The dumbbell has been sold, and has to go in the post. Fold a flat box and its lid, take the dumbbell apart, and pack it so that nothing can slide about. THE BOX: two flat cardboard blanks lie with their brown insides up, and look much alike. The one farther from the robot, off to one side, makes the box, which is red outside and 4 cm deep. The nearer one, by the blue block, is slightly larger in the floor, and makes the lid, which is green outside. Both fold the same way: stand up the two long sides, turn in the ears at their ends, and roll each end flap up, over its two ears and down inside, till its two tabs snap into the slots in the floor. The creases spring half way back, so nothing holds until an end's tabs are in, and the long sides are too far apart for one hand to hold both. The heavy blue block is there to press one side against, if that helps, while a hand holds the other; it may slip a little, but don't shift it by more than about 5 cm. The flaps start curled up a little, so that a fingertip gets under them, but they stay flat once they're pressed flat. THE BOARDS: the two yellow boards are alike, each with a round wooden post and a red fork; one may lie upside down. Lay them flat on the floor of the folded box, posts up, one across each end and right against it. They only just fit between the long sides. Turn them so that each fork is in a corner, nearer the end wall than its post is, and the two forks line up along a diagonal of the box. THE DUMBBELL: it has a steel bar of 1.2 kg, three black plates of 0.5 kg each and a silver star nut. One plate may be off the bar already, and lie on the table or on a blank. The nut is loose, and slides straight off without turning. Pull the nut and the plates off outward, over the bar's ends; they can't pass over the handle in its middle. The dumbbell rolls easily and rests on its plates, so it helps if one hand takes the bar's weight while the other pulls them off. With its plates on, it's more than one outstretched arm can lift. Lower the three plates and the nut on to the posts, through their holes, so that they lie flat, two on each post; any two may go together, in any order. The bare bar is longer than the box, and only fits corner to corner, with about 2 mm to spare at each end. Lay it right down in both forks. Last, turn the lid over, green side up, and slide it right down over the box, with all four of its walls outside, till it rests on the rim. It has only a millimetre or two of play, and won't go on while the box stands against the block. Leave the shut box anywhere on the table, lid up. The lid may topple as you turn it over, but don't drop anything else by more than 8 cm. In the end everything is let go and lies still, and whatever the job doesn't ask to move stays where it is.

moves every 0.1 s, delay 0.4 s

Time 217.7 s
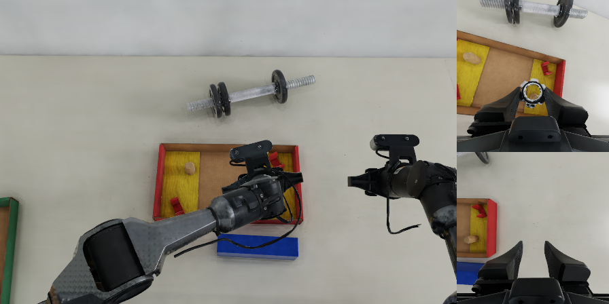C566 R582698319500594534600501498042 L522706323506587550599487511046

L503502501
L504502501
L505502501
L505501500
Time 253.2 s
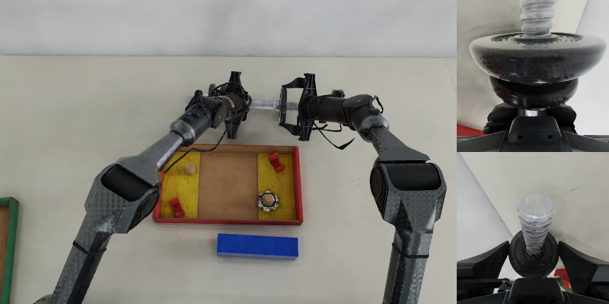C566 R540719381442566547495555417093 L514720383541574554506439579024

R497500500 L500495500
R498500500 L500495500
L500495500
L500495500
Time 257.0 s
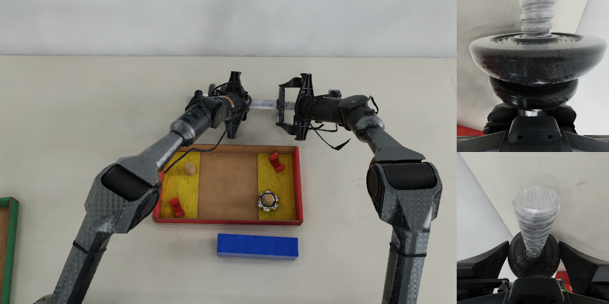C566 R538720382442566549494556417094 L514720384541574554505439579024

L501494500
L501494500
L501494500
L501494501
L501494500
R500495500 L501494500
R501491500 L501494500
R501489500 L501494500
R501487500 L501494501
R501487500 L501494500
R501487500 L501494500
R508487500 L501494501
R514487499 L501494501
R514487499 L501494501
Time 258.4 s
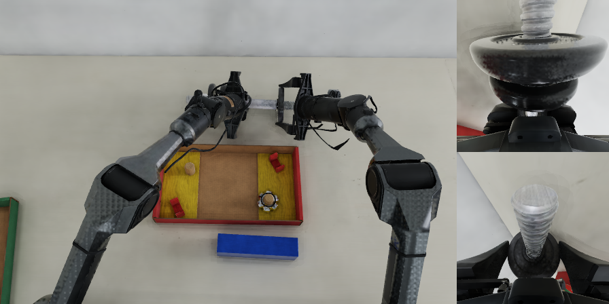C566 R538720382443566548494555417094 L514720384541574554505439579024

R516487499 L501494501
R520487499 L501494501
R523487499 L500494501
R522487500 L499494502
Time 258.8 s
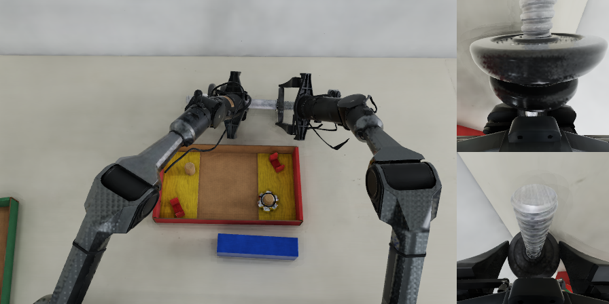C566 R538720382443567548494555417094 L514720384541574554505439579024

R523487502 L498494503
R524487503 L498495503
R526487503 L498495502
R527487503 L499495502
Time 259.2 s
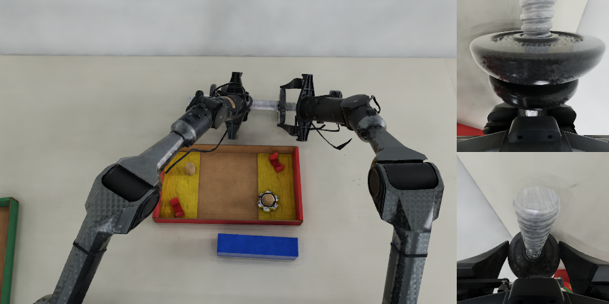C566 R539720381442567546495554416094 L515720383541574554506439579024

R527486503 L499494502
R524487504502502498490 L499495502
R521486504502502498490 L499494502
R519486504502502499490 L499495502
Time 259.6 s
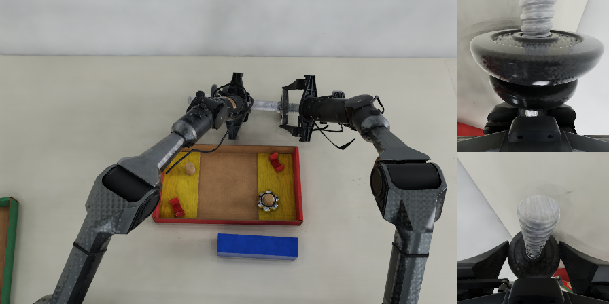C566 R540720380441566546495554416094 L515720383541574554507439579024

R519486504503502499490 L499495502
R519487505503502499490 L499495502
R519487505503502499490 L499495502
R516487504 L499494502
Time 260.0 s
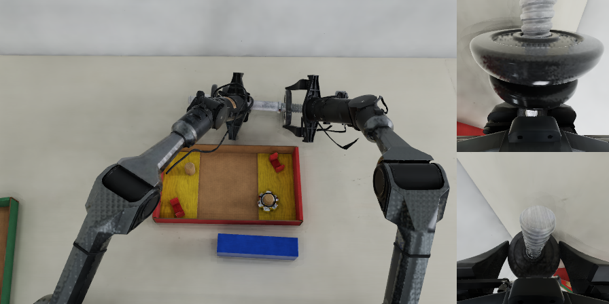C566 R542720380441567545495553416094 L515720383541574554507439579024

R510488504 L499495502
R501489503 L500495501
R495490502 L501495500
R495491502 L501495500
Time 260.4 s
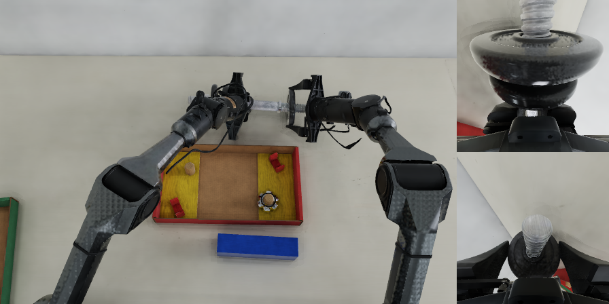C566 R545720380442567546495554416094 L515720383541574554507439579024

R495492502 L501495500
R495493502 L501495500
R496494501 L501496500
R496495501 L501496500
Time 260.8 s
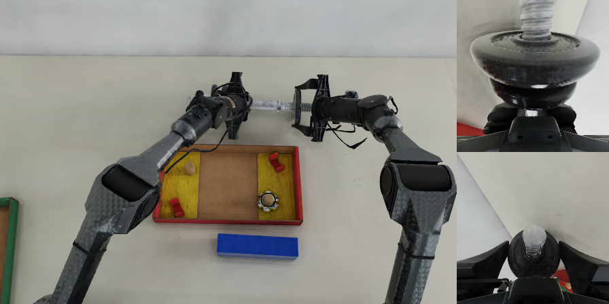C566 R548719380443568547495554416094 L515720383541574554506439579024

R497496501 L501496500
R498497501 L501496500
R498497501 L501497499
R499498501 L501497499
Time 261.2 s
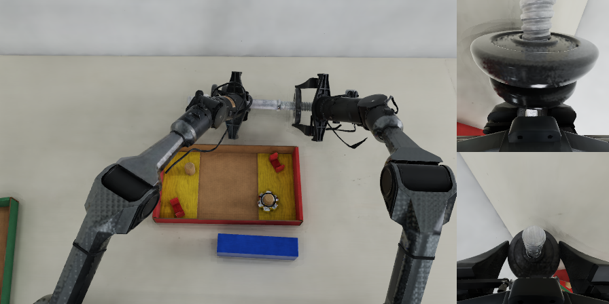C566 R548719380444567547495555416094 L515720383541573554505439579024

R499498501 L501497499
R499499501 L501497499
L501497500
L501497500
L500497500
L500497500
L500497500
L500497500
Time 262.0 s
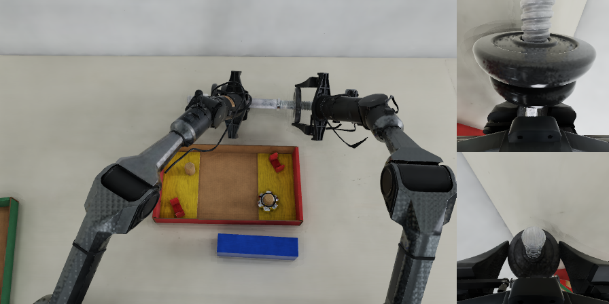C566 R548718380443567548495555417094 L514720384541573554504439579024

L500497500
R510500500 L500497500
R520500499 L501497500
R526500498 L501497500
R534500499 L500498500
R541501500
R543502501500502497490
R535504501500502497490
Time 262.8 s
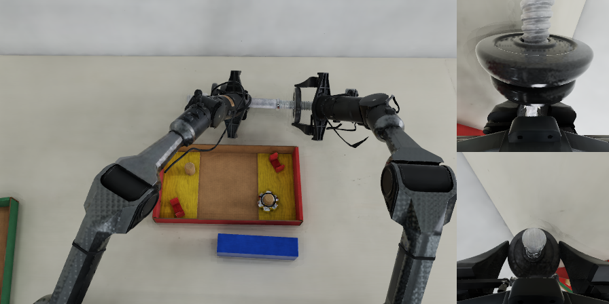C566 R548717380441566547495555416094 L514719384541573554505439579024

R532505500500502497490
R530506500500502497490
R530507499500501497490
R526508500500501497490
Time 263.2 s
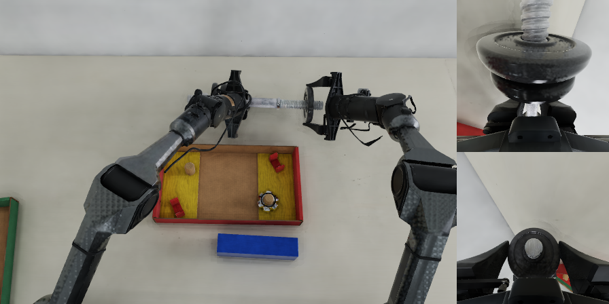C566 R556715379440565546495555416094 L514719384541573555504439579025

R524509500499502497490
R522510500499502498490
R522510499499502498490
R523510499499503498490
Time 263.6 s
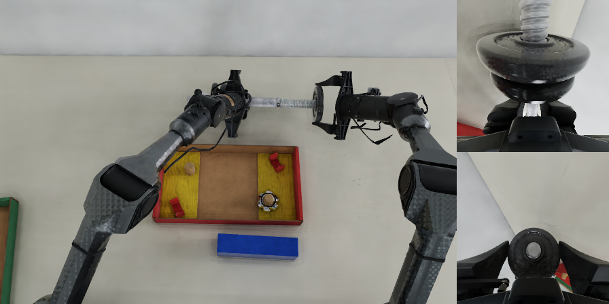C566 R561714379440565547495555417094 L514719384541573555504439579025

R524511499499503498490
R523510500499502498490
R520510500499502498490
R514513497498501498490 L502499501
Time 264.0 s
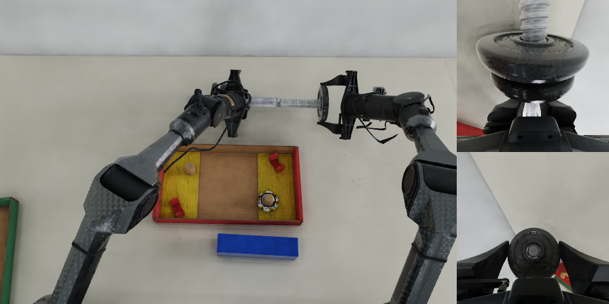C566 R564714379440565546496555417094 L514719384541573555504439579025

R508518493496500498490 L503496502500497496490
R506518493496500498490 L503496502500496496490
R506518493496500499490 L503496502500497496490
R505518493496500499490 L502497501500498497490
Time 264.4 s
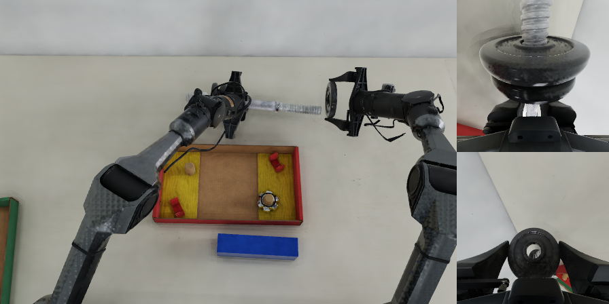C566 R569712381442564550494558419094 L514720383540574554510438578024

R505517493496500499490 L502498501
R504515494497500499490 L502498500
R503511496 L502498500
R502505498 L501498501
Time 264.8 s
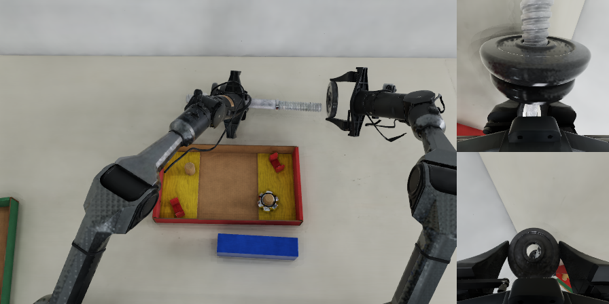C566 R569712381442564550494558419094 L514720384540574554506439579024

L501498500
hold
L501498500
hold
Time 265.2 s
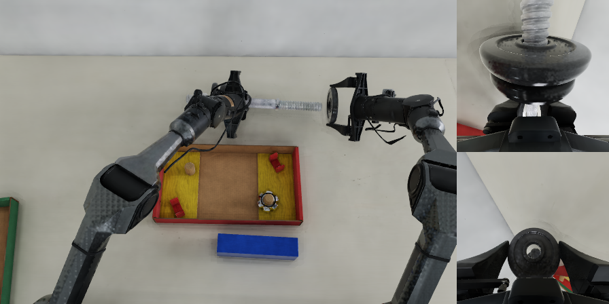C566 R570716379442566547495555417094 L514719384541573554505439579024

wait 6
R501476501508503491490
R502454500517506483490
R492448488521505474490
R480451478522503470490
R466473465516499471490
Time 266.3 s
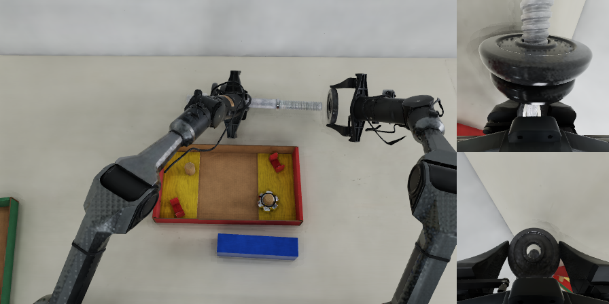C566 R571716378443567548495555417094 L514719384541573555505439579024

R460495456510496472490
R460507452506493472490
R462510451506491470490
R464507452509488469490
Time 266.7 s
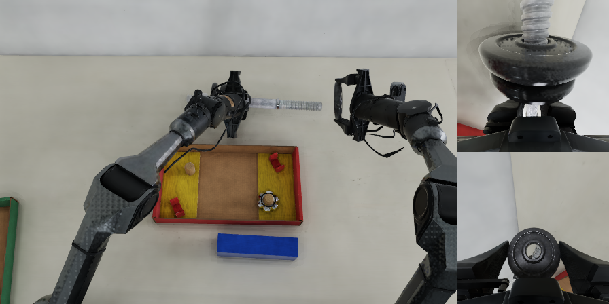C566 R569702373465569564509570429094 L514719384541573555505439579024

R465504454511486468490
R465504455511483467490
R465504455511481465490
R467504454511480464490
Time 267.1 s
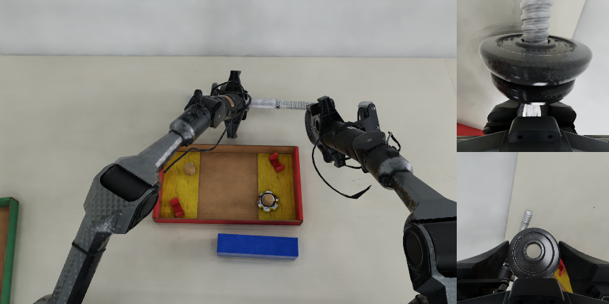C566 R554704355479574564537567435094 L514719384541573555505439579024

R468504455512478464490
R470505458513477464490
R472505462514477464490
R481513474513481464490
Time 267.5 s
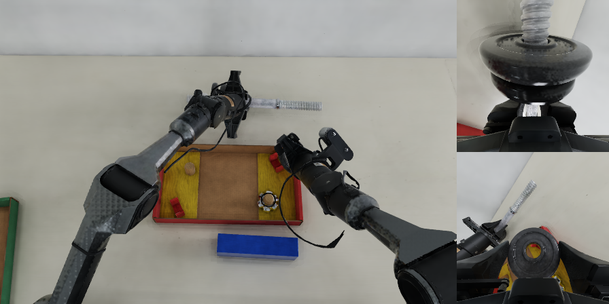C566 R540707338490573567570553452094 L514719384541573555505439579024

R490524485511485462490
R499519495508491472490
R503507502507496484490
R502496507507498492490
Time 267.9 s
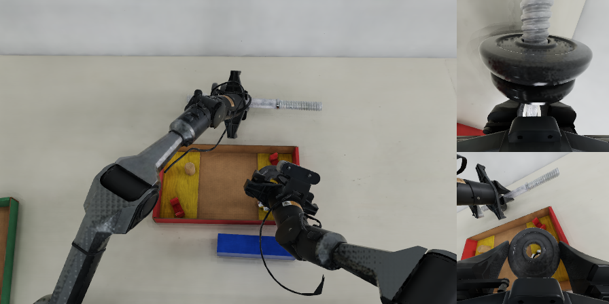C566 R528709323496569572594527479094 L514719384541573555505439579024

R501493508507499495490
R500494507506499495490
R500495507506498495490
R500495506505498496490
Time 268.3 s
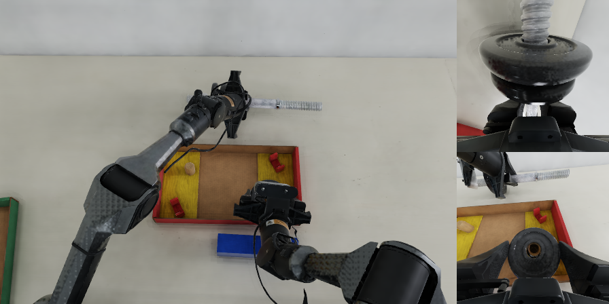C566 R527716319505567574599504489094 L514719384541573554505439579024

R499496504504499498490
R499498502
hold
hold
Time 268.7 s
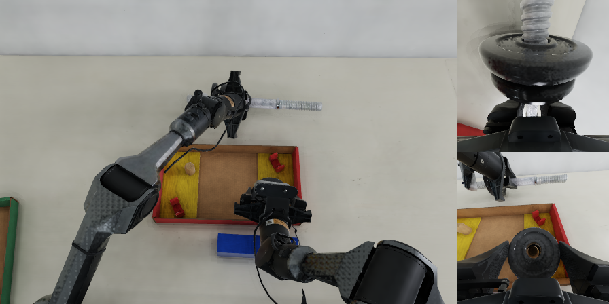C566 R528715320507565576599502489094 L514719384541573554505439579024

hold
hold
R499501500498500501490
R498502500497500502490
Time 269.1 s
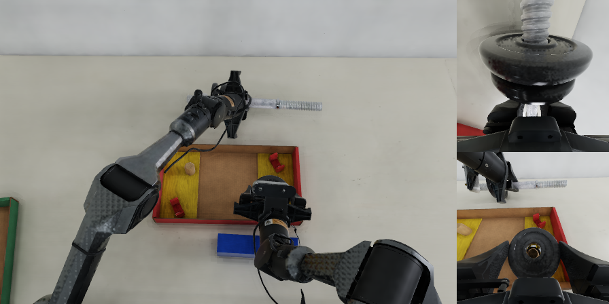C566 R527715321507563578600500491094 L514719384541573554505439579024

R498502499497500502490
R498502498497499502490
hold
hold
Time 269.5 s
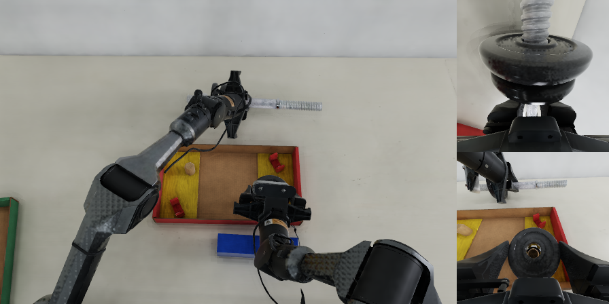C566 R527715321507563578600500491094 L514719384541573554505439579024

hold
hold
hold
hold
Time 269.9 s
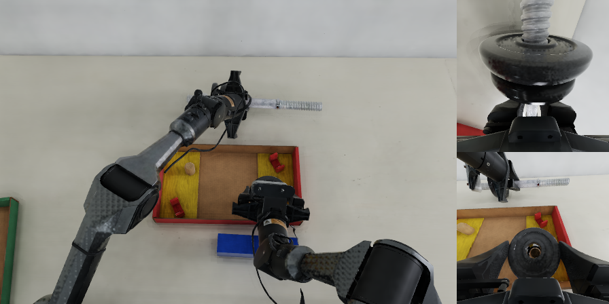C566 R526715320506564577600501491094 L514719384541573554505439579024

R502500499
R503500498
R503503498
R503506498
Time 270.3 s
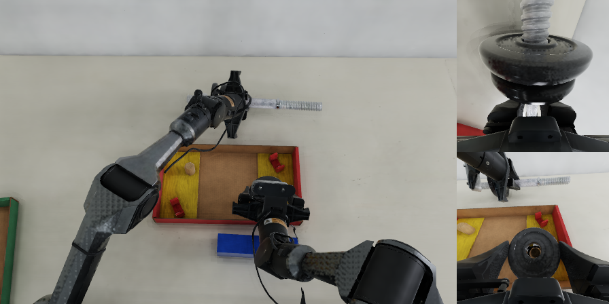C566 R526715320505565576600502492094 L514719384541573554505439579024

R502508499
R501509499
R501511499
R502512499
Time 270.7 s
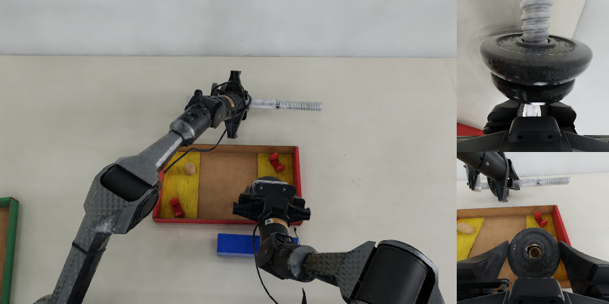C566 R526715320505565576600502492094 L514719384541573554505439579024

R503512499
R503513499
R503513500
R503511500
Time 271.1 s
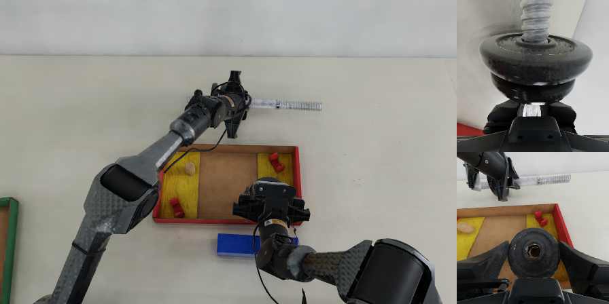C566 R526716320504565576600503492094 L514719384541573554505439579024

R503508500
R503505500
R503504499
R503504499
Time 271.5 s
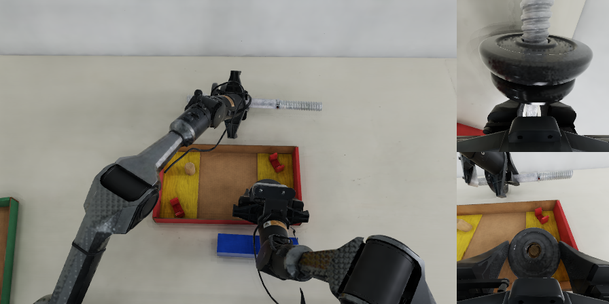C566 R526719320504565576600503492094 L514719384541573554505439579024

R503504500
R502503500
R502501500
hold
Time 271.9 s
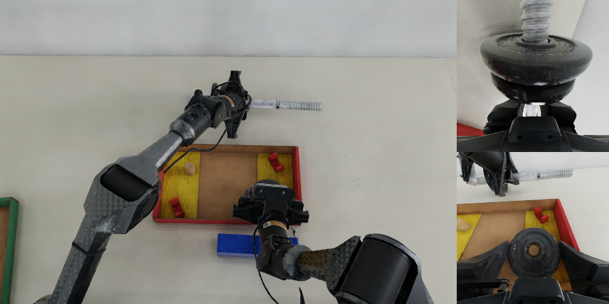C566 R526720320504565576600503492094 L514719384541573554505439579024

hold
hold
hold
hold
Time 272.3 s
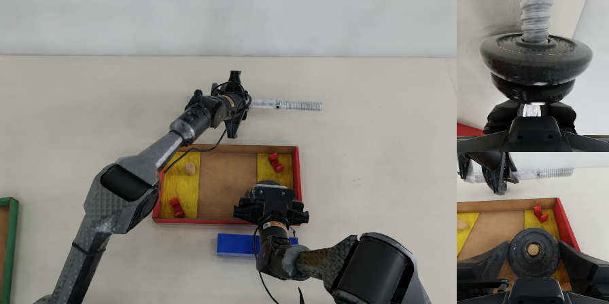C566 R527721320505565576600503492094 L514719384541573554505439579024

hold
R501501500500501500514
R501502499500501499507
R501486496500500500506
R499474490
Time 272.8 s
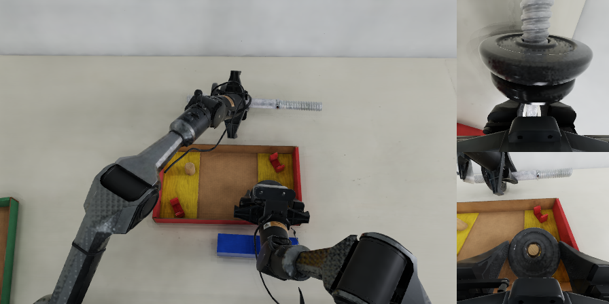C566 R527721320505565576600502491094 L514719384541573554505439579024

R497468497495504512500
R498470506494509523500
R496480521493513535492
R495488531492515542492
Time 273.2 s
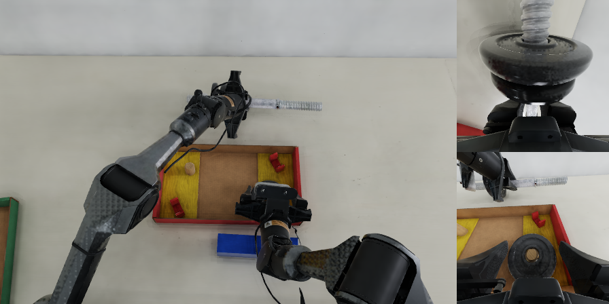C566 R528716321507561579599502490099 L514719384541573554505439579024

R493493537491516545489
R491493540491515546493
R491495544488515546490
R492498547485515545493
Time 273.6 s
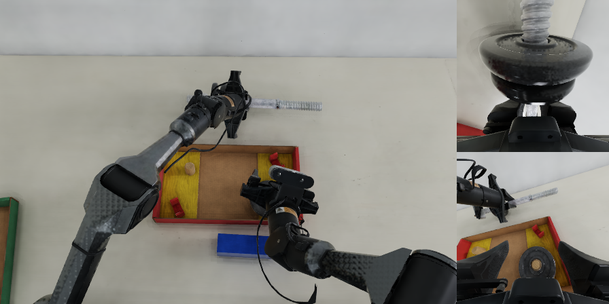C566 R530705326503561579594525477094 L514719384541573554505439579024

R492508548481515542490
R492516547478514539493
R492521542478512534491
R492521538479510531494
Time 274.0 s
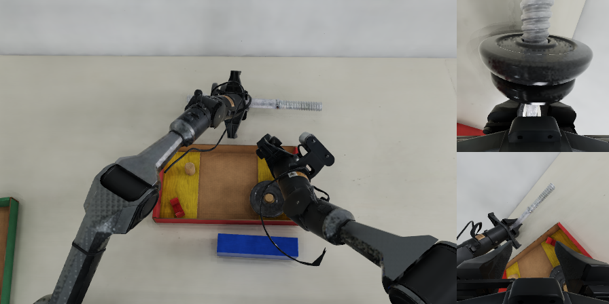C566 R531699343490561578563565457081 L514719384541573554505439579024

R488518529482507525490
R490516522482507518492
R493515511485504510500
R498520520480509510500
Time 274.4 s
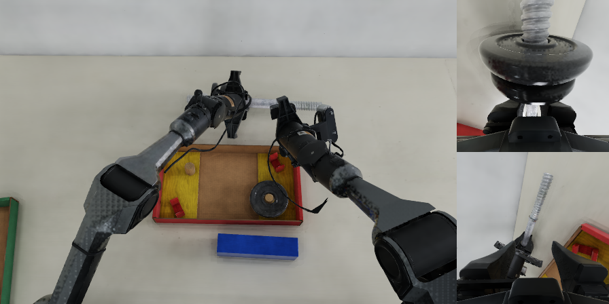C566 R533701361480566572523575438069 L514719384541573554505439579024

R501520514483507507500
R503518503486505504500
R503516493490500501500
R501515490491499500500
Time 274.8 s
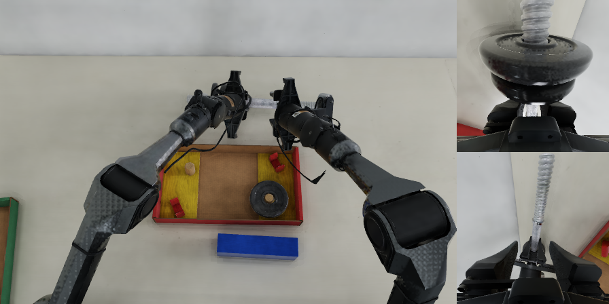C566 R531703371473568568501571429060 L514719384541573554505439579024

R500514491492498499500
R500513491492499500500
R500511492493499500500
R500508494495499500500
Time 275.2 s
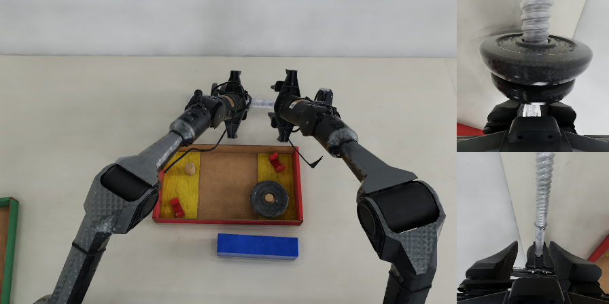C566 R531704376474571565493566425060 L514719384541573554505439579024

R500504497
hold
hold
hold
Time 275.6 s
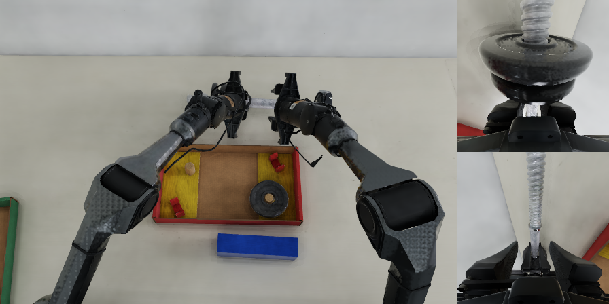C566 R531707374473575561494561421060 L514719384541573554505439579024

R494507507
R488513513500500498500
R488513511
R488512510
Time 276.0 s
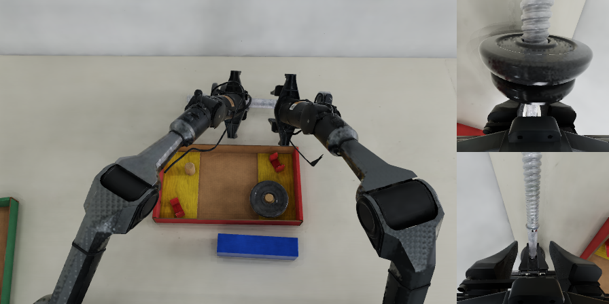C566 R531708373473576559494560420060 L514719384541573554505439579024

R486511508
R487510508
R488509506
R490506504
